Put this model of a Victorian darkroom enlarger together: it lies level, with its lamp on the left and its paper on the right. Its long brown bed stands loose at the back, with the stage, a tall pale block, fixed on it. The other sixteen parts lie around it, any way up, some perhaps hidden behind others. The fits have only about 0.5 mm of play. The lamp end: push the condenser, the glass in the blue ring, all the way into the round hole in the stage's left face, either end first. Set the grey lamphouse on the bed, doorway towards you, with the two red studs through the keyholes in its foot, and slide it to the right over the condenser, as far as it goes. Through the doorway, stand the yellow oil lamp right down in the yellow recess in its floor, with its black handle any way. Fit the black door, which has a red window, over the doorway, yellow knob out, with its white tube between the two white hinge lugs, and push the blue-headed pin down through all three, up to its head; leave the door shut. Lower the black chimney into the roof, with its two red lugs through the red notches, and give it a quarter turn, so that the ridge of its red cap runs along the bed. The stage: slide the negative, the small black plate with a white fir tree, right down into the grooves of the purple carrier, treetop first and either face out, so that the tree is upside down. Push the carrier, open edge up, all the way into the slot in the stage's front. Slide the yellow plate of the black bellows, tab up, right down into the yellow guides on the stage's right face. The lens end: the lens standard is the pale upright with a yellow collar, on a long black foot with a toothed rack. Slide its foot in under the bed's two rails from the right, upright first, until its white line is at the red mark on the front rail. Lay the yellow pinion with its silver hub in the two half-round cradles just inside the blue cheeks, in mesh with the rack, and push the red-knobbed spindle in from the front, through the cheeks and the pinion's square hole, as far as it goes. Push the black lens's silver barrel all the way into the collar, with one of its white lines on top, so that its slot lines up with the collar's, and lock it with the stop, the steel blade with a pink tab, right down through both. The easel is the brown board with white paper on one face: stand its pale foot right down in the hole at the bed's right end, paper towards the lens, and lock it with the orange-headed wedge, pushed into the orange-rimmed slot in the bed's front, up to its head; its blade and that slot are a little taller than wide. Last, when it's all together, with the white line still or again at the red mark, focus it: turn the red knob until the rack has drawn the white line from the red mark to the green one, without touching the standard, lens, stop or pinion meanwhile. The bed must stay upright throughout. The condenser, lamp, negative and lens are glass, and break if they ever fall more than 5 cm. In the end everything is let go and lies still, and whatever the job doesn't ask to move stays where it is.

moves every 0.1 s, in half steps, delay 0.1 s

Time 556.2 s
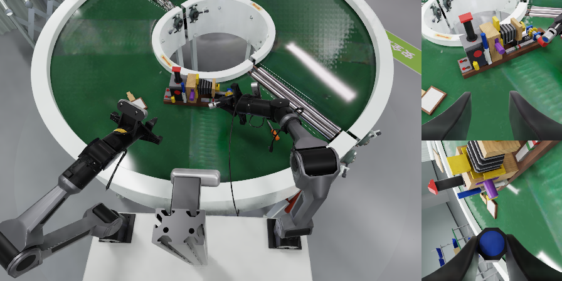C562 R514691393423544546527588460025 L454667360531550581590513458035

R555530559478524507490 L461494484505488478500
R555532561478524507490 L466494492505490482500
R553530560480524507490 L470494497505490486500
R551534564480524507490 L478494503505494488500
